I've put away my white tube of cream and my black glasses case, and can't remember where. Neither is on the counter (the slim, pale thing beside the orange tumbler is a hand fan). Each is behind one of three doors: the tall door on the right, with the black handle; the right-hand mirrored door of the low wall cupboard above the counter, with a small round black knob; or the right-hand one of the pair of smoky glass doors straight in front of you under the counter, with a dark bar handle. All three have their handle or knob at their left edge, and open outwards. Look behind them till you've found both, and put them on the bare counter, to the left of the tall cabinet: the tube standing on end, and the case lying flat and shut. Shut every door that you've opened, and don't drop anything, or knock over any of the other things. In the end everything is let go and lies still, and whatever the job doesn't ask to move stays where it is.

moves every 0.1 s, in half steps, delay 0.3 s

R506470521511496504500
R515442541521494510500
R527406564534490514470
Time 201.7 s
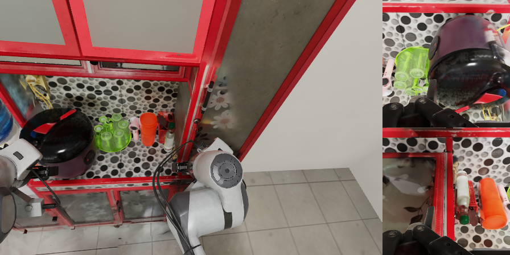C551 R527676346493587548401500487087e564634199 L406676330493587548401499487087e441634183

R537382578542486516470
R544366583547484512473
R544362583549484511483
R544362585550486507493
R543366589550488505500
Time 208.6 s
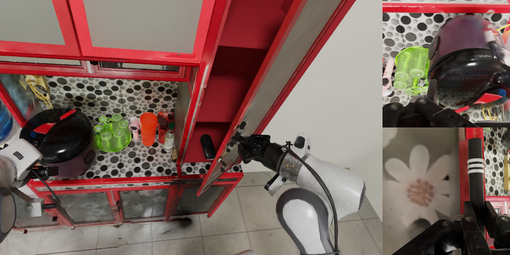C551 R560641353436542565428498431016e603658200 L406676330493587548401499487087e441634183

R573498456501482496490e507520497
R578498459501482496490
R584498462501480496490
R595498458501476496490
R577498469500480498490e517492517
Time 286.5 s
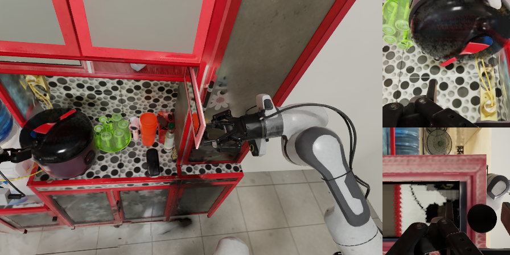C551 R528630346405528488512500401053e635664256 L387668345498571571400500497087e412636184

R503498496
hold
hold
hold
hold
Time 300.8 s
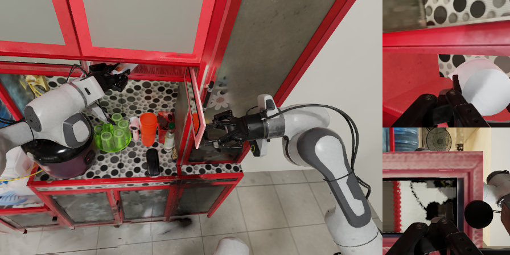C551 R528629345405527488513500401053e635664255 L458636417549512586414491551043e385626266

R500506502 L468488417503506494490
R500506500 L474486408505508495490
R500504498 L481484401509512494490
R501500496 L488482396509514494490
R477500494500506502500 L499498394511518496490
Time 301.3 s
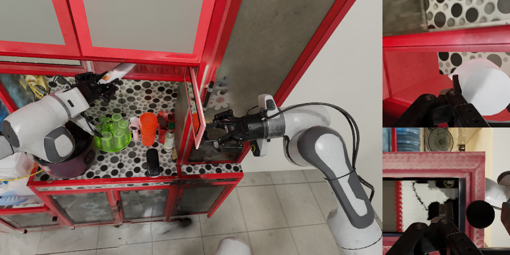C551 R528630346405528489511500401053e633661253 L450637403549513586414490550044e379628251

R453500492500514502500 L509512392511522498490
R434502492500520500500 L517522395511526498490
R416502491500526498500 L522538412508528499490
R408502494498530498500 L525550429506528501490
R403502497496534497500 L524562443504528501490
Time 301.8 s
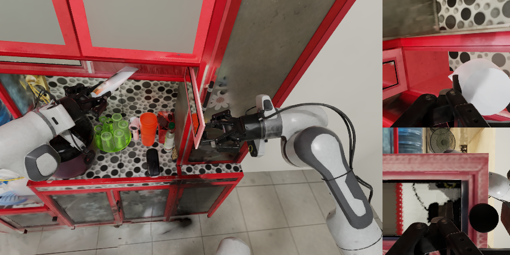C551 R524630346404528492509501400053e632659251 L448641389554513583417490556043e370637239

R404502501496536497500 L528568456504530501490
R406502505496536497500 L531568465502530498490
R407500508496534497500 L535568474503532496490
R436498505496526497500 L532536479507526495490
R437496509496526499500 L535536484507526493490
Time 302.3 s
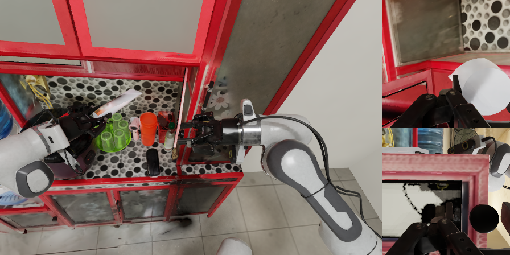C551 R509630346404529507493501400053e630654247 L450655381563519575425491565043e362649235

R434492515498528502500 L537540486507526493490
R423490519498532502500 L537558486505528495490
R439490511498524502500 L532536490507522493490
R432490516500526502500 L532536492508524491490
R429486524499528504500 L534540494506526489490
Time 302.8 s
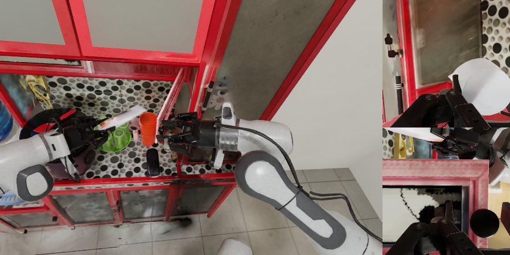C551 R495632348407531521478501403053e624645246 L453670378571523566433495574043e356663238

R416484528499532504500 L536554494506528491490e481602535
R432482516499524504500 L531532499508522489490e486582532
R425482523499524504500 L533524500508520487490
R423478531501526506500 L533520500508520487490
R416472538501530506500 L533526500506520487490
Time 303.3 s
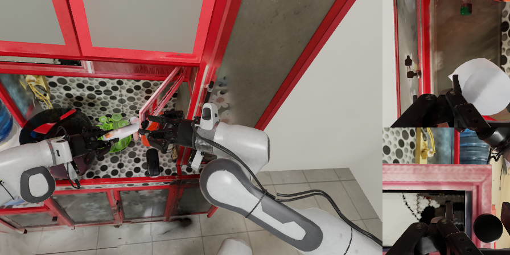C551 R482633354413532538461501408053e614633248 L456687377579526556443499582043e352675240

R428468528501522506500 L528514501508518487490
R423466535501524506500 L526496503510514488490e498538524
R424464547501528506500 L524480504510510488490e498520520
R419462557503532507500 L522474504512508490490
R433462543503526507500 L520474504511506494490
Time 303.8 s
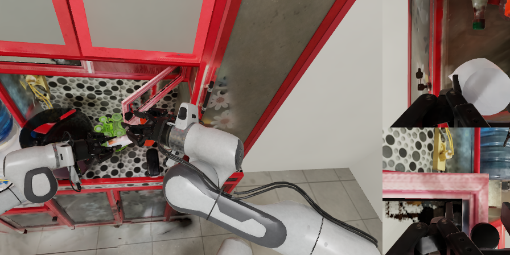C551 R471635359419533549449501414053e602621250 L458695376583525550448502585043e351682242

R430464548503526507500 L520474504511506494490
R429460554503528509500 L518474503509504496490
R434456551502526511500 L511478504507502495490e500492512
R434456551502524511500 L505486505505500497490
R434456549504522511500 L499494504
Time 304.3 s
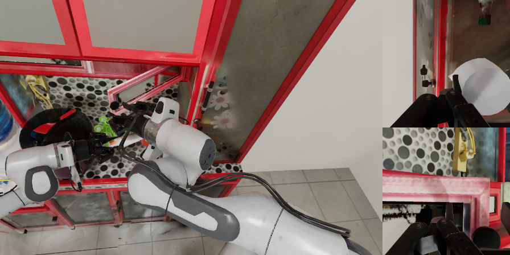C551 R461636368428534561436502423053e582612252 L459694376585522548451502587043e351684244

R441454544504520511500
R445452537506518511500 L496504499
R448450529506516511500 L498504500
R451448524506514511500 L498504500
R452446518506512509500 L498504498e503474496
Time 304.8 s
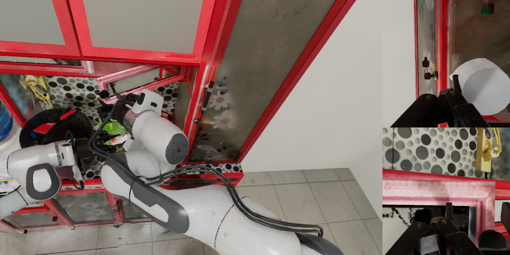C551 R453637380439535571425502434053e560608251 L461691377586518547452500588043e351684245

R453448514506510509500 L498506498e503472496
R453450512507510507500 L498506498
R454452510507508507500 L501506496
R452456510507510505500 L501504496
R449458511508510503500 L501502496
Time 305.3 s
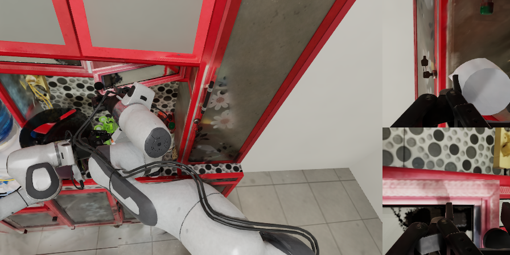C551 R449636388446534577418500443053e546608252 L460691377586518548452501587043e351682245

R447460515508512503500 L501500496
R448460519510512502500
R446460527510516500500 L498498498
R445460535512520500500 Le501492496
R444460541513522498500 Le501490496
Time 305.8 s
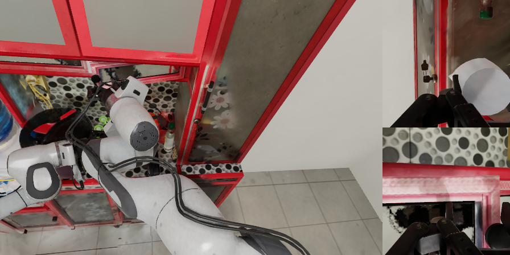C551 R445635396451532581414498449053e535610254 L461692377586520548451500587043e352679245

R445460545514524499500
R450460528515518497500
R452462528514518499500
R453462524514516499500
R453464524514516499500
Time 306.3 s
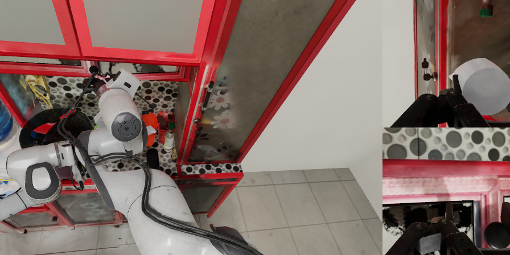C551 R442635405460532586409497459053e522615256 L460692377586519548451501587043e352679245

R453464522516514499500
R456464521516512501500
R457464515516510501500
R457464513514510500500
R457464511514508500500 Le502488500
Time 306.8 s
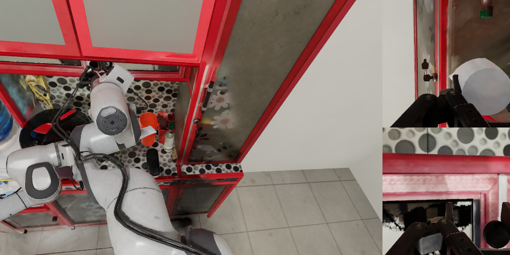C551 R440635411468532589406498467053e512621257 L460692377586519548451500587043e352678245

R457464513514508500500 Le502488500
R457466513514508500500
R458466509514506502500
R460466507514504502500
R462466505514504500500
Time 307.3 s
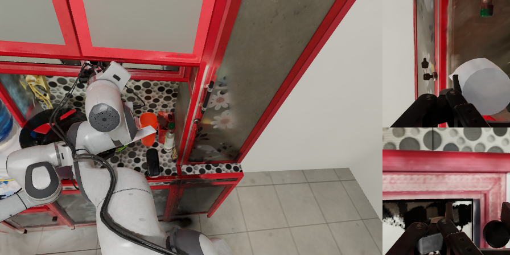C551 R439635415472531591404499471053e507624258 L460691377586519548451501587043e352677245

R465466504514502500500
R465466504514502500500
R465468504514502502500
R465468504514502502500
R467468502514502502500
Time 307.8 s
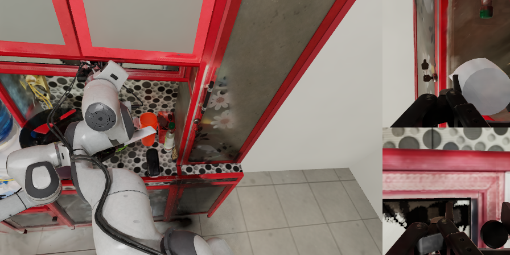C551 R438634415473531591404499472053e505626258 L460692377586519548451500587043e352676245

R469468503514502500500
R469470503513502498500
R473474503513502498500
R475480504511502496500
R500500500500500500500
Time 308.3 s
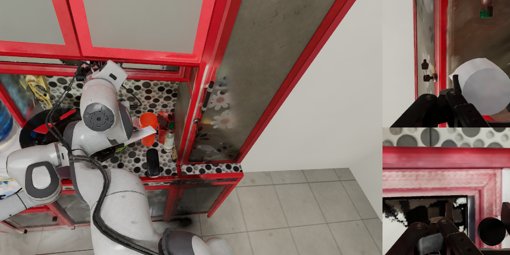C551 R437633415473530592404497473053e504626258 L460692377586519548451500587043e352676245

hold
hold
hold
hold
hold
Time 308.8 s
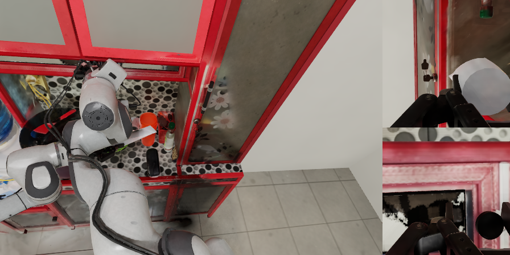C551 R437632415473530592404496473053e504626258 L460692377586519548451500587043e352676245

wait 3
R499500469500500498534
R496498440500500498534
R495500438500500498531
R495516414499498494522
R498532398498496489513
R504540397496496487500
R519544394496492479500
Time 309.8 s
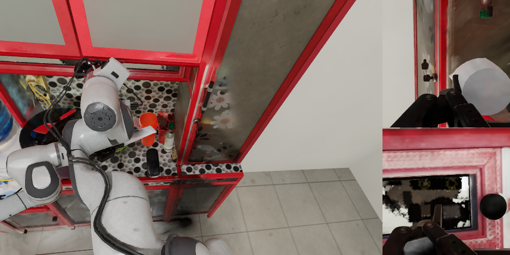C551 R439627412473528592404494474079e506625254 L460692377586519548451500587043e352676245

R533550396495488469500
R537550405496486467500
R545556408495480460500
R549562409496474455500
R531558426495478460500
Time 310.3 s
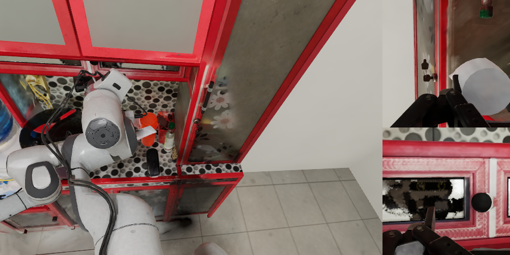C551 R444628399472531591404500471087e512623242 L460692377586519548451500587043e352676245

R528564432495474459500
R528566434498470455500
R534568433499466449500
R537568431501464447500
R536570435501462447500
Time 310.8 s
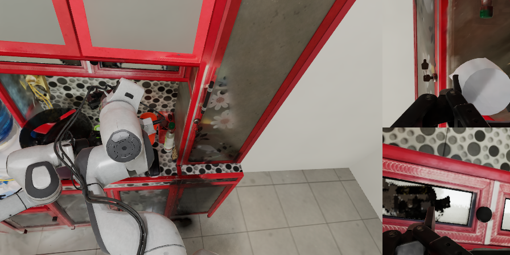C551 R455632389470537588409518462087e525618233 L460692377586519548451500587043e352676245

R534570437503460448500
R531568439505458448500
R529568440505456450500
R529566442507456450500
R526566444508454453500
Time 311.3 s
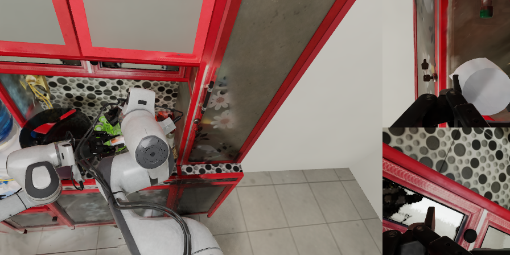C551 R465639382466544583426541447087e540614231 L460692377586519548451500587043e352676245

R524566443510454453500
R524566445510452455500
R522564445512452457500
R524564445513450460500
R522562445515448462500
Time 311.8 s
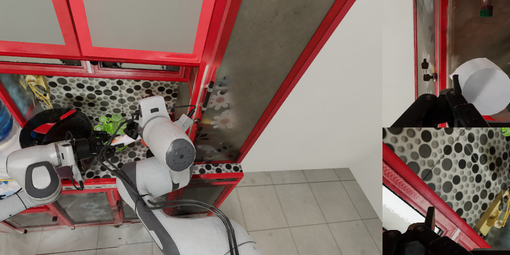C551 R475647378459550577452560436087e555612232 L460692377586519548451501587043e352677245

R522562443517448462500
R518562444518446467500
R516562444520444469500
R514566446521442475500
R511568447522442478500
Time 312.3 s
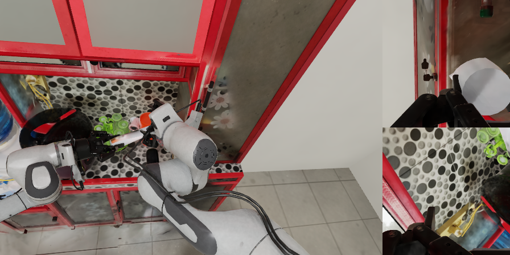C551 R484655376452554569483572433087e571612237 L461692377586519548451501587043e352677245

R505570448525440484500
R499572449526440488500
R488572451525442496500
R478574453524442500500
R465572457523448506500
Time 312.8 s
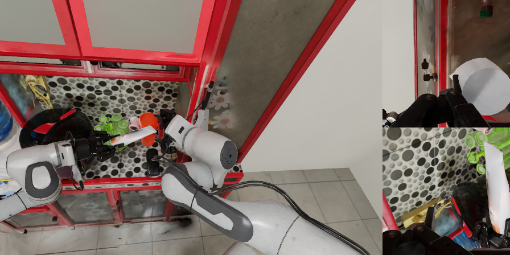C551 R493666376442555561513579441087e590616245 L461692377586519548451500587043e352677245

R454564459520454512500
R448552460516460513500
R438536460512468510500
R432522461511476508500
R431514463509480506500
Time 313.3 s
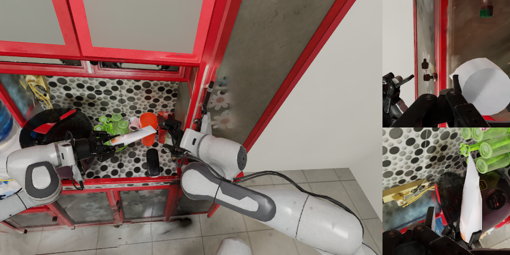C551 R497680378429548551526586456087e609626260 L461692377586519548451500587043e352677245

R431512465508482503500
R435512468506484503500
R438512471506486503500
R442512473506486503500
R441510475506486503500
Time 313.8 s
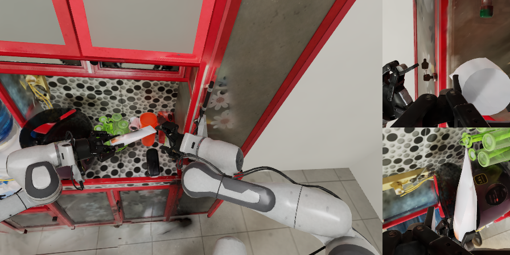C551 R494683378425545548526588459087e613631269 L461692377586519548451500587043e352677245

R446508474506486501500
R448504470506486501500
R453500469506486501500
R455500468506488501500
R455500468504488501500
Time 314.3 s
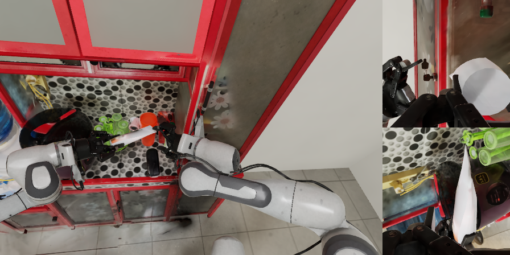C551 R491685379424544548525588460087e613631273 L461692377586519548451500587043e352677245

R453500467504488501500
R459502470504488501500
R472502477502492502500
R489504484
R500500490
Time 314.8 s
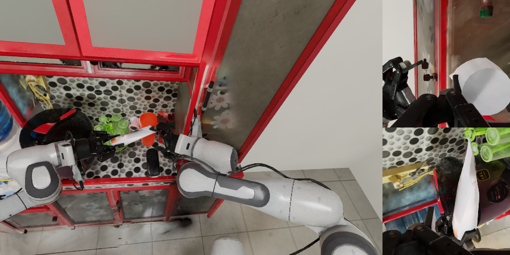C551 R488685377423543546527589462087e613631275 L461692377586519548451500587043e352677245

R503498494
R505496497
R504498499
R504500501
R504502501
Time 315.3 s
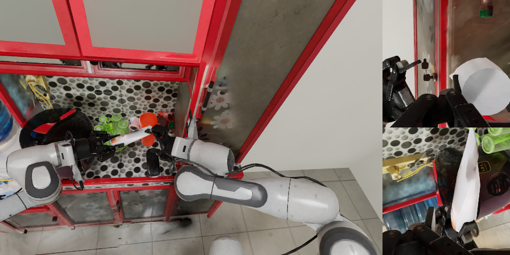C551 R485685375421542544527589464087e613632277 L461692377586519548451500587043e352677245

R504502501
hold
hold
hold
hold
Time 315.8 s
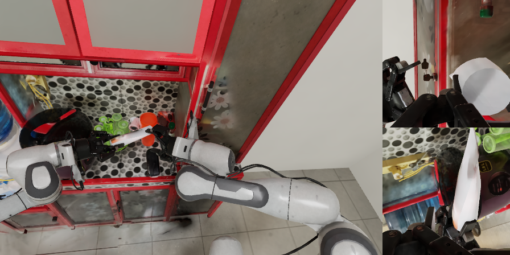C551 R485685375421542544527589464087e614633277 L461692377586519548451500587043e352677245

hold
R476510510
R453520522
R455520522
R445522533
R448520539
R454516543
R456516541
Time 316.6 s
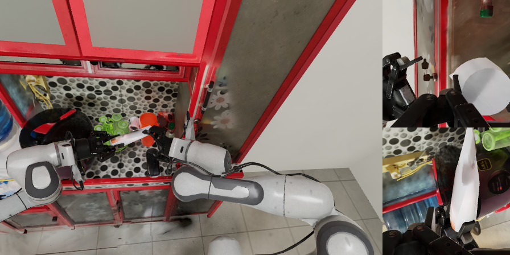C551 R482687375420542543527589463087e612633281 L461692377586519548451500587043e352677245

R463514538
R467512535
R474510534
R478506531
R479506529
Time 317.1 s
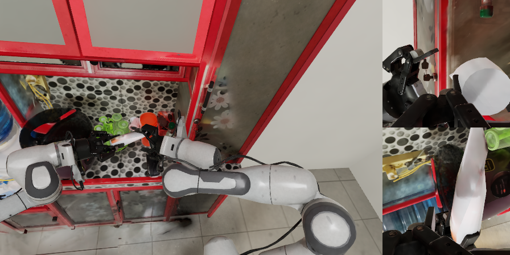C551 R475691378420542543527589463087e606632291 L461692377586519548451500587043e352677245

R479506527
R477506526
R479506525
R484504523
R490502523
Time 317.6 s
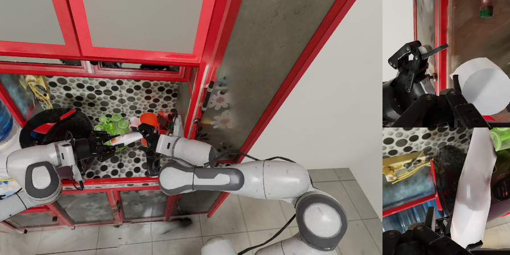C551 R472693380420542543527589463087e604632295 L461692377586519548451500587043e352677245

R493500519
R495498519
R493500517502504498460
R493500517502504498460
R493500515500502498460
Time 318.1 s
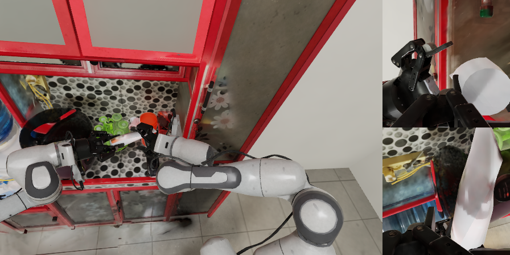C551 R470693381420542543527589463087e602632297 L461692377586519548451500587043e352677245

R494500511500502498460
R499500508500502498460
R499500504500500498460
R499494504502500500460 L505504495
R500494502502500500460 L507504495
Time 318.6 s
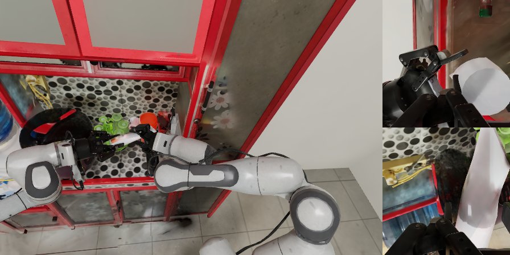C551 R469693383421542544527589463050e600631298 L460691377586519548451500587043e352677245

R500494502500500500460 L507504495
R500494502 L507504495
R500494502 L507504495
R500494502 L507504493
R500494502 L507504495
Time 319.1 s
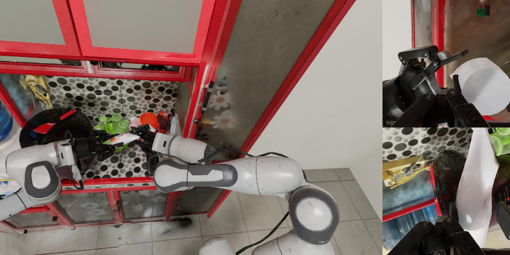C551 R469694383421543544527589463045e600631298 L460691377585519549450500587043e352677245

R500494502 L507504495
R500494502 L507504495
R500494502 L507504493
R500494502 L507504493
R500494502 L507504493
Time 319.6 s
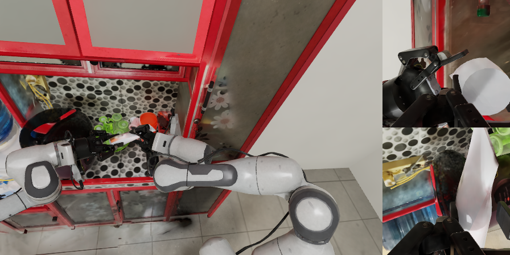C551 R469694383421543545527589463045e599631298 L460691377585519549450500587043e352677245

R502494502 L507504493
R502494502 L507504493
R502494502 L507504493
R502496502 L507504493
R502496502 L507504493
R500496502 L507504493
R502496502 L507504493
R502496502 L507504493
R500496502 L507504493500502502540
R500496502 L507504493500502502540
R500496502 L507504493500502502540
R499502496 L500502500500500500537
R499502494500498502460 L491500504500498500527
R499506492500498502460 L484500509500496500517
R500510488498498500460 L481498513500496500508
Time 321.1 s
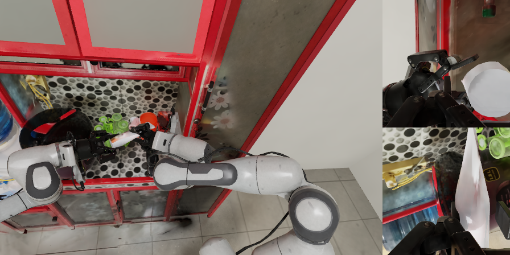C551 R469693385422543545527589463043e599630298 L462692376586519547452500588065e352677245

R500510488 L481498513
R500510488 L484498511
R500508490 L488498508
R501506492 L493500505
R503504494
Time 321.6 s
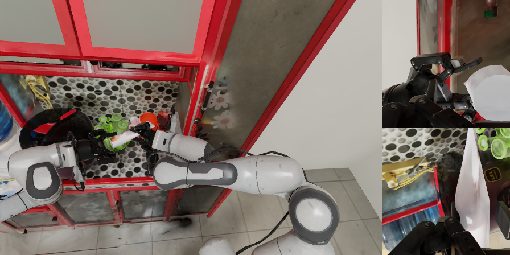C551 R469692385422542545527589464042e599630298 L462692376586519547452500588087e352677245

R502502498
hold
hold
hold
hold
